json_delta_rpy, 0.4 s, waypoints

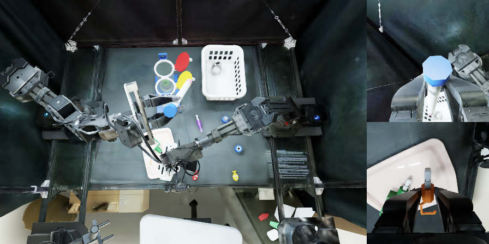R -213 75 55, 1 20 -98, -98 18 3, 19. L -126 1 537, 28 -96 -3, -77 -20 -61, 12. Camera -320 -10 1021, 29 0 -96, -1 -100 0

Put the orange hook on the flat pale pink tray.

{"right": {"position": {"x": -3.1, "y": 2.1, "z": -17.9}, "rotation": {"roll": 0.6, "pitch": -0.9, "yaw": 2.0}, "grip": 0.00}, "left": {"position": {"x": -1.9, "y": -1.6, "z": -1.7}, "rotation": {"roll": 0.3, "pitch": 0.0, "yaw": -0.2}, "grip": 0.00}}
